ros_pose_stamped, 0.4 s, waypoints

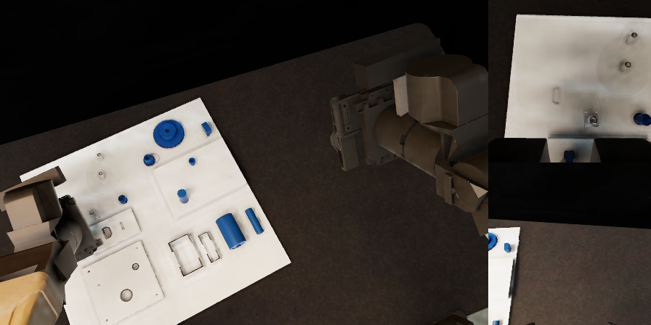R 333 -248 220, 74 0 -67, 0 -100 1, 73. L 399 208 32, 51 2 -86, 7 -100 2, 7. Camera 162 16 756, 34 -16 -93, -40 -92 1
right_pose: {position: {x: 0.3326, y: -0.2485, z: 0.2197}, orientation: {x: 0.913, y: 0.004, z: 0.408, w: 0.004}}
right_gripper: {position: 0.0732}
left_pose: {position: {x: 0.3994, y: 0.2080, z: 0.0321}, orientation: {x: -0.963, y: -0.039, z: -0.267, w: 0.001}}
left_gripper: {position: 0.0065}

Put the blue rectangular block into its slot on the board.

right_pose: {position: {x: 0.3326, y: -0.2485, z: 0.2197}, orientation: {x: 0.913, y: 0.004, z: 0.407, w: 0.004}}
left_pose: {position: {x: 0.3993, y: 0.2080, z: 0.0320}, orientation: {x: -0.962, y: -0.039, z: -0.269, w: 0.001}}
left_gripper: {position: 0.0244}
